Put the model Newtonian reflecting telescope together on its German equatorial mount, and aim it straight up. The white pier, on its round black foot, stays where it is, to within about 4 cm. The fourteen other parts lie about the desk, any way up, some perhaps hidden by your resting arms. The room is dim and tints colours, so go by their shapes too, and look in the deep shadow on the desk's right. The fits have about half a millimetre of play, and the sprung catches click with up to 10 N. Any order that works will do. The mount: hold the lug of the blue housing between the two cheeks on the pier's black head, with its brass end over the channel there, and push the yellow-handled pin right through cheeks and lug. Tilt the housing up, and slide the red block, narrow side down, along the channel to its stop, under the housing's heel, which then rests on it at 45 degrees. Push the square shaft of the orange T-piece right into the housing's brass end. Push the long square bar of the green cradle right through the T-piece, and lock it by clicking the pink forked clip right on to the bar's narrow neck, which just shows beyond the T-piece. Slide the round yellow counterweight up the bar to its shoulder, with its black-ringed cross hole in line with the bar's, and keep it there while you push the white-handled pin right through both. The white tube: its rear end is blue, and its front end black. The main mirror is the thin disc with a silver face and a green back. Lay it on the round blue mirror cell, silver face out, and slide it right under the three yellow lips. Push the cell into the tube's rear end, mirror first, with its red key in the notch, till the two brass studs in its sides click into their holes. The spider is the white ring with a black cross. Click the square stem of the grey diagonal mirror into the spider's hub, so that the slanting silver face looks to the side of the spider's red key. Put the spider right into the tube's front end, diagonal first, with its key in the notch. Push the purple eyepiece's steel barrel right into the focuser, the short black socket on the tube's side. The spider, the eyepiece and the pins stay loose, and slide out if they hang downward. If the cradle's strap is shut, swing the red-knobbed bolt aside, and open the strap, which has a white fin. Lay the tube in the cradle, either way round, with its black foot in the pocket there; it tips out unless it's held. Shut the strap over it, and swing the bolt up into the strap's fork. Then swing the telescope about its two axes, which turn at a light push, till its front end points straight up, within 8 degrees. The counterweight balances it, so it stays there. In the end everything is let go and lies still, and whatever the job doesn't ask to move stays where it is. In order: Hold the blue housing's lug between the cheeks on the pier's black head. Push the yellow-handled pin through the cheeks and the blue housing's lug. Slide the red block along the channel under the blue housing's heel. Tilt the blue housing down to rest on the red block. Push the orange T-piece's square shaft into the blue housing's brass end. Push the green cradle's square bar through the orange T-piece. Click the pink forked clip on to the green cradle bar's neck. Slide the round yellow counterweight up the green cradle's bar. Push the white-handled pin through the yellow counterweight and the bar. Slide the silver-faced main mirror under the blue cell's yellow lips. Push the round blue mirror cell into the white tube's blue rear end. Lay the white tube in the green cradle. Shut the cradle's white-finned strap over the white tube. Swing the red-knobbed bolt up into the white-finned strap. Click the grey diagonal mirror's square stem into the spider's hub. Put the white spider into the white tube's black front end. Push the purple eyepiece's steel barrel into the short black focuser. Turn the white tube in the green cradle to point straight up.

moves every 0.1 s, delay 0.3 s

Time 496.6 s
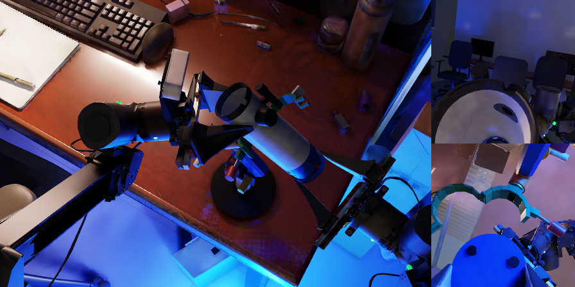C562 R532660323428499569436539433056 L512634331597476493489484402056

hold
hold
R498499500
R497498501
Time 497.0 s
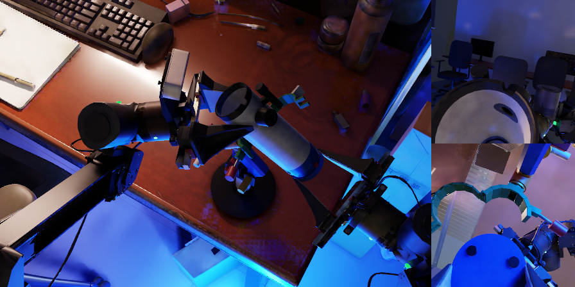C562 R532660324428499569436539434056 L512634331597476493489484402056

R497496501501499501490
R496496500
R496494500
R495493500
R494493499 L500501498
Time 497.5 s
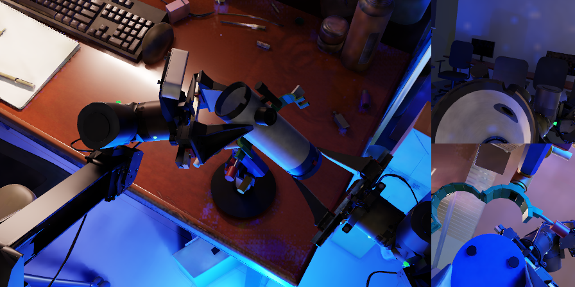C562 R532660324428499569436538434056 L511634331597476494490483402056

R494493499 L501501497
R497496499
R497496499 L500501498
R498496498 L501501498
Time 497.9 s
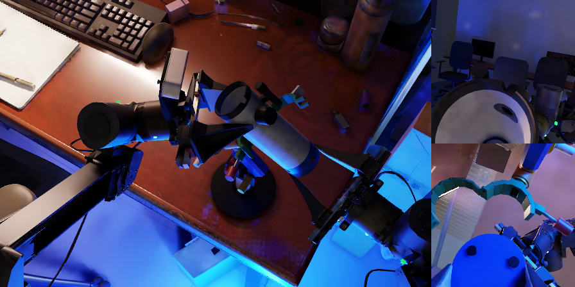C562 R530658325428499569436539434056 L511634331597475494490484402056

R498496498 L501501498
R498496498 L501501498
R498496498 L501501498
R498496498 L501501498
R498496498 L501501498
R498496498 L501501498
R498496498 L501501498
R498496499 L500501498
R498496499 L500501498
R498497498 L501501498
R498497499 L501502499
R498497499 L501502499
R498497499 L501502498
R498497498 L501502498
R499499499 L501502499
R501501499 L501502499
R502503499501497500490 L501502498
R503504499 L501502498
R503504499 L500502499
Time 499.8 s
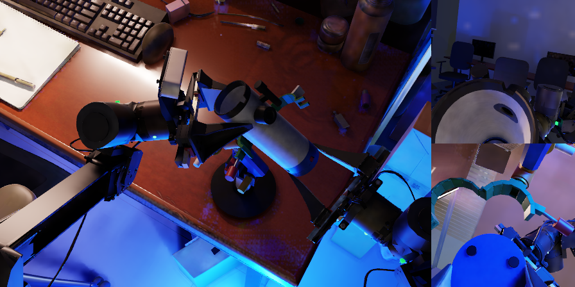C562 R530658325428499569436539434056 L511633331597475494490484402056

R502504499
R501504500
R501503500
R501503500
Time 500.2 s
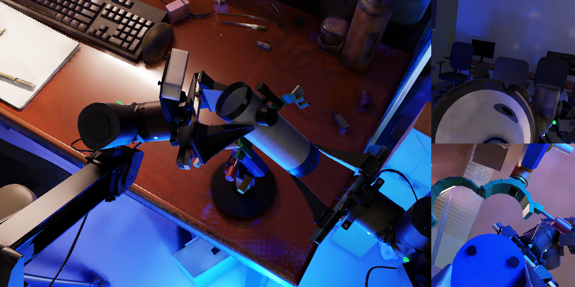C562 R531658325426498567437539432056 L512633331597475493489485402056

R501504500
R501503500
R502503500
R502503500
R502503500
R502503501
R502503501
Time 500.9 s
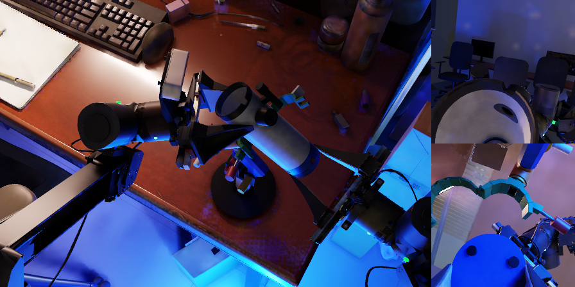C562 R531658324426498567438539432056 L512634330597475493489484402056

R502502501
R502502501
R502502501500501500517
R502502501500501500517
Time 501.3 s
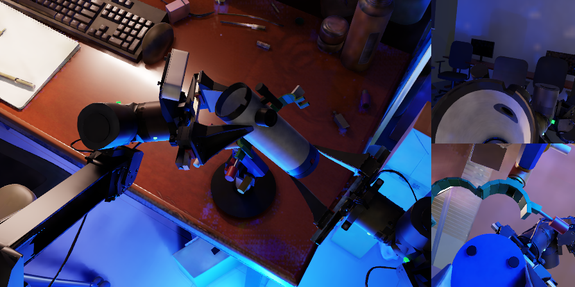C562 R531659324426498567438539432056 L512634330597476493489484402056

R502503501500501500514
R503506503498502499500 L499495503
R503507503497502499500 L499495502501498498490
R503508503497502499500 L499495502
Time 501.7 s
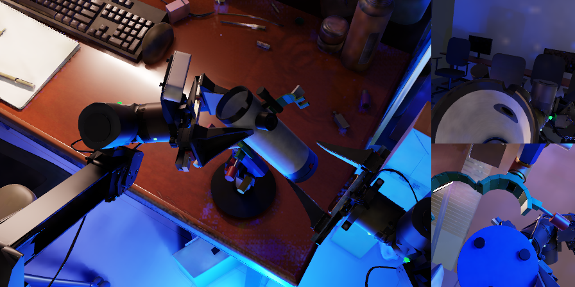C562 R530657324425496566438540432071 L512635330597477492488483402056

R503508503497502499500 L499495502501498498490
R503508503497502499500 L499495502502498498490
R503508503497502499500 L499495502502498498490
R503508503497502499500 L499495502502498498490
R503508503497502499500 L499495502501498498490
R503506502 L499495502
R502504501 L499495503
R501503501 L499495502
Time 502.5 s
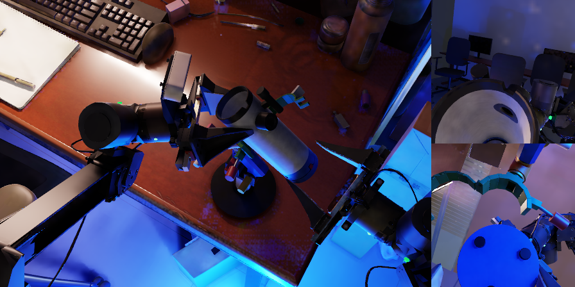C562 R530658324425497566438540432071 L512635330597477492488483402056

R501503501 L499496502
R501503501 L499496502
R501503501 L499495502
R501502500 L499496503
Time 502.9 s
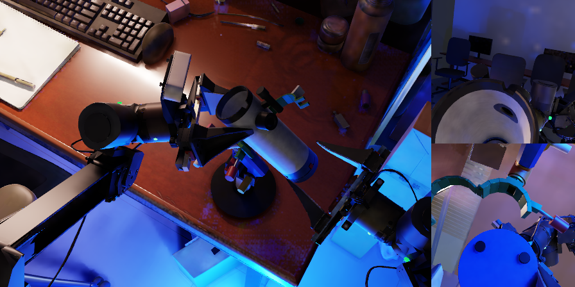C562 R531658324425498567438539432071 L512635330597477492488483402056

R501502500 L499496502
R501503501 L499496502
R502503501 L499496502
R502503501 L499496502
R501502501 L499496502
R501502500 L499496502
R501502500 L500497501
R501503501
R501503501
R501502501
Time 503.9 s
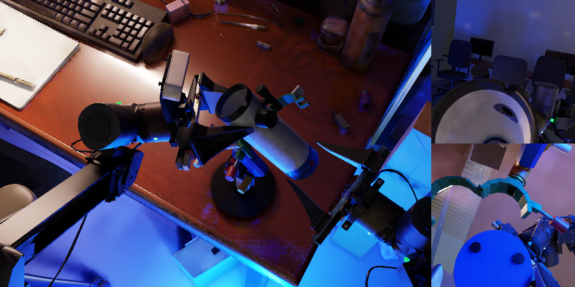C562 R531658324425498567438539432071 L512634330597476493489483402056

R501502501
R501502500
R501502500
R501502501
R501503501
R501503501
R505502497
R509502492500501500500 L500500499
R514503487
R517505485
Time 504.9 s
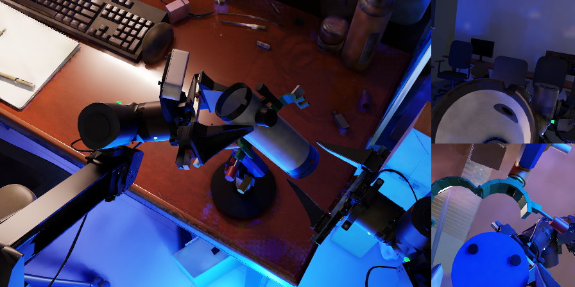C562 R531658324426498567438539432071 L512634331597476493489484402056

R521506489500498496500
R522506493500497492500
R516506506502494487500
R510505518505491484500
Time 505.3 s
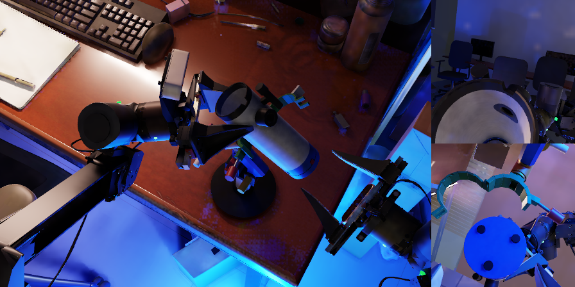C562 R538658319426498568438541433071 L512634331597476493489484402056

R506505525506490482500
R505502525507490482500
R503500524508491482500
R501500522508492482500
